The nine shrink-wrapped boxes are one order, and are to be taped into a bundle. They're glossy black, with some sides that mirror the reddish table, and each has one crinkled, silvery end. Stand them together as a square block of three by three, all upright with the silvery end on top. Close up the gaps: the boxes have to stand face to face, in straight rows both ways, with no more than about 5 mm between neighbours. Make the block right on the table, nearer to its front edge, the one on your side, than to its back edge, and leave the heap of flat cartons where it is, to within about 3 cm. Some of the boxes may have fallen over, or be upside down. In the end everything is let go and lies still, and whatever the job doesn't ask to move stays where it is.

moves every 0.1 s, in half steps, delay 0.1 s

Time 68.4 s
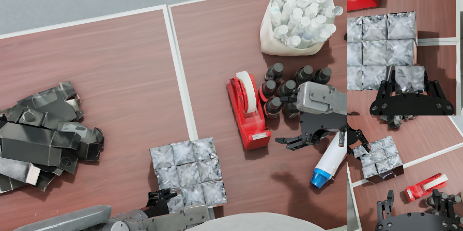C578 R549753304430571511515499599068e642667246 L500789265546585526519519404047e400702227

hold
hold
hold
hold
L500488500
L500478500
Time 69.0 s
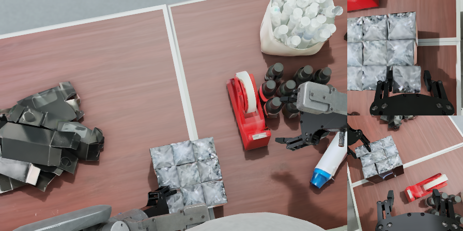C578 R549753304430571511515499599068e642667246 L500789265546585526519519404053e400702226

L500460500
L500450500
L489440508499498492516
L474436514494496483516
L447436527492494483511
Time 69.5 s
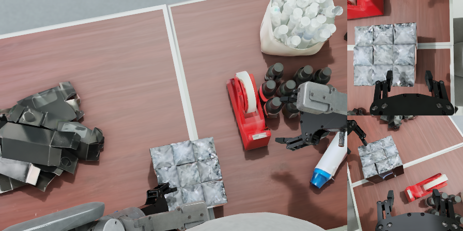C578 R549753304430571511515499599068e642667246 L499778266550583524520516403063e397697224

L436436533494494483500
L427440540495494481500
L423444539493492481500
L419446540492490483500
L422446537493492481500
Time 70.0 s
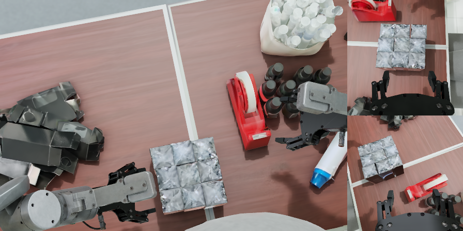C578 R549753304430571511515499599068e642667246 L485763272564574520526504403069e389681212

L450468525498496490500
L476492515
hold
hold
hold
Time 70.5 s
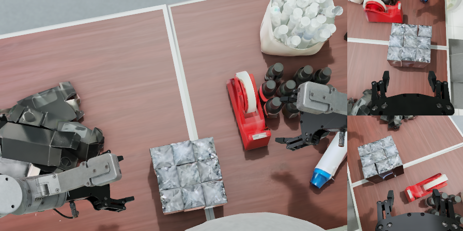C578 R549753304430571511515499599068e642667246 L477757276568570520528500404069e388676207

hold
hold
hold
hold
hold
